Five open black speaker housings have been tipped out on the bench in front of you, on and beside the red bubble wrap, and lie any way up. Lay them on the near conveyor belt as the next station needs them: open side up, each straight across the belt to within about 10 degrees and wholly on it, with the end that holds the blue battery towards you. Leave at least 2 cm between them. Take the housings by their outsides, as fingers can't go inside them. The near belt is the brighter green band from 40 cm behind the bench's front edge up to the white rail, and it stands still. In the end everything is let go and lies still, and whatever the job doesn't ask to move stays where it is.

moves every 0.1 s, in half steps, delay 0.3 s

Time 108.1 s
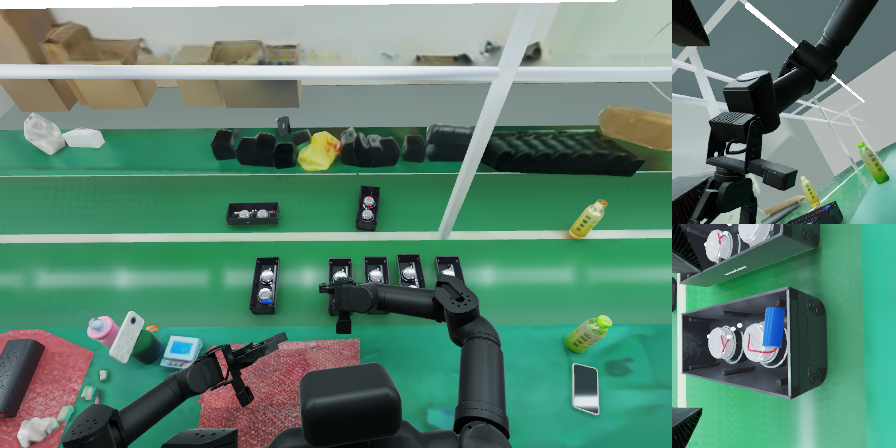C551 R502793410499581559400499499108e575706337 L468752348591472530507583555107e381716268

hold
hold
hold
hold
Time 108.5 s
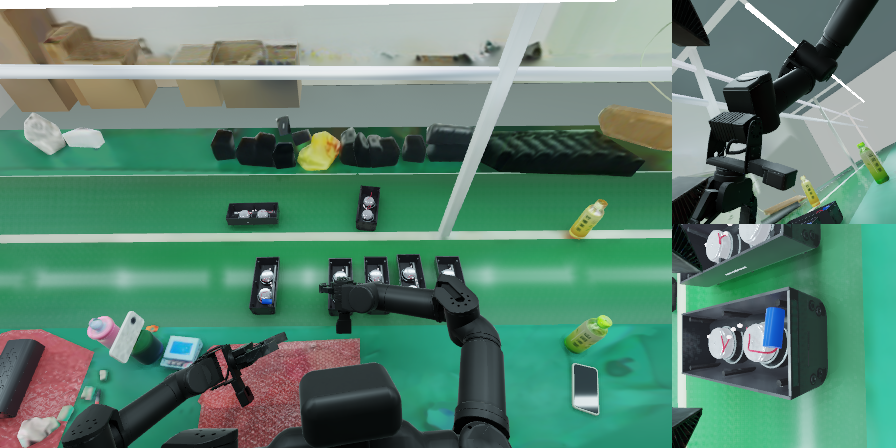C551 R502793411499581559400499499108e575706337 L468752348591472530507583555107e381716268

hold
hold
hold
hold
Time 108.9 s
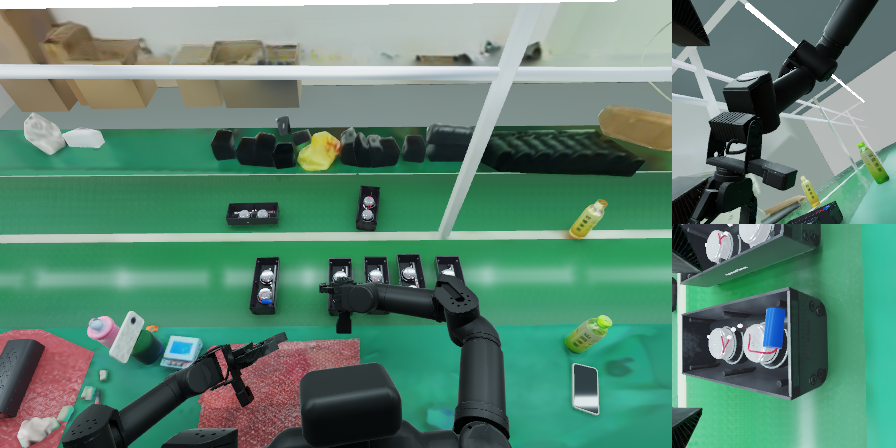C551 R502793411499581559400499499108e575706337 L468752348591472530507583555107e381716268

done
